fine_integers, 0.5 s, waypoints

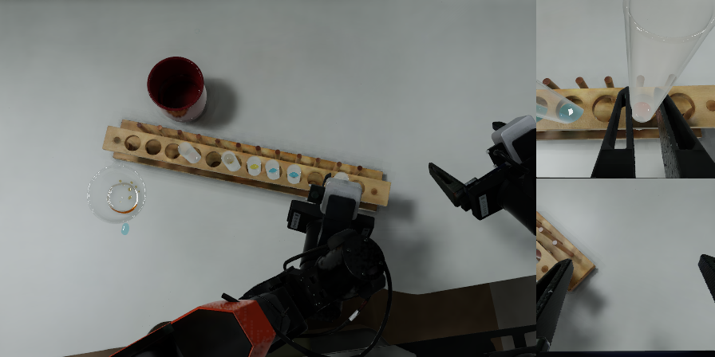R 313 -251 169, 70 33 -63, 42 -91 -1, 94. L 299 -86 103, 85 -29 -45, -33 -94 -1, 17. Camera 178 23 935, 17 -2 -99, -12 -99 0
31278,-25111,16854,-26107,-5716,-12450,9425,29923,-8639,10261,24997,-4343,15486,1691

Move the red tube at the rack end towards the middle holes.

31283,-25113,16864,-26096,-5743,-12474,9478,29955,-8640,18406,24375,-5231,15320,208
